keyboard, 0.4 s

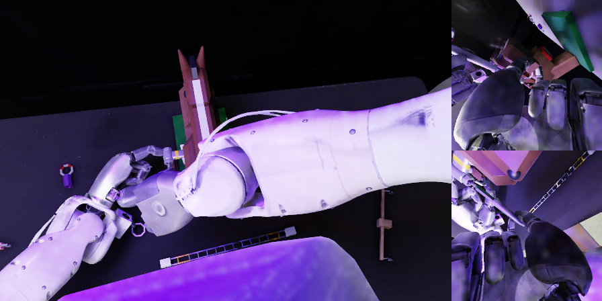R -92 646 184, -4 94 34, 99 0 13, 10, tips -44 -82 191, -42 -103 196, -27 -77 97, -7 -80 92, 12 -87 82. L -111 703 291, 94 26 22, -23 -1 97, 12, tips -44 81 186, -43 108 192, -27 81 96, -7 82 90, 12 88 79. Camera 798, 0 91 42, 100 0 0

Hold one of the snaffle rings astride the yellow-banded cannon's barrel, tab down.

R> a1 w5 x9 L> x12
